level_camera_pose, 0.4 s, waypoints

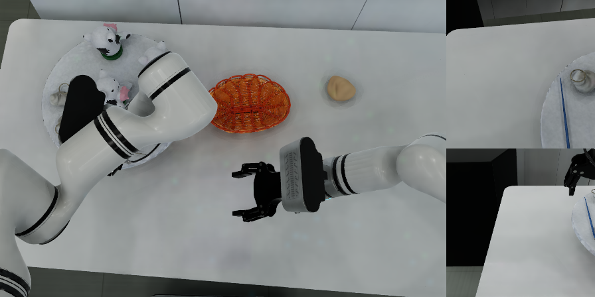R 32 756 144, -71 70 -1, -1 0 100, 62. L -196 744 220, -43 90 5, 14 1 99, 60. Camera 925, 0 96 29, 100 0 0
R508689286429570499499500600062 L451686305457590505514501599060

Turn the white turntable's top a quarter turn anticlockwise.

L451686306456590506514500599062
